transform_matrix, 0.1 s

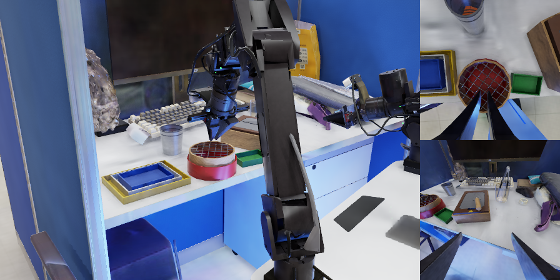R 237 -272 107, 94 12 -32, 12 -99 -4, 88. L 391 62 94, 35 -10 -93, -25 -97 1, 13. Camera -255 759 450, 64 -68 -36, -73 -69 0
right matrix: 0.327 0.115 0.938 0.237 0.000 -0.993 0.122 -0.272 0.945 -0.040 -0.325 0.107; gripper: 0.088
left matrix: 0.902 -0.254 0.350 0.391 -0.232 -0.967 -0.103 0.062 0.365 0.012 -0.931 0.094; gripper: 0.013

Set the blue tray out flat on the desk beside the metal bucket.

left matrix: 0.900 -0.255 0.354 0.404 -0.229 -0.967 -0.113 0.093 0.371 0.020 -0.929 0.097
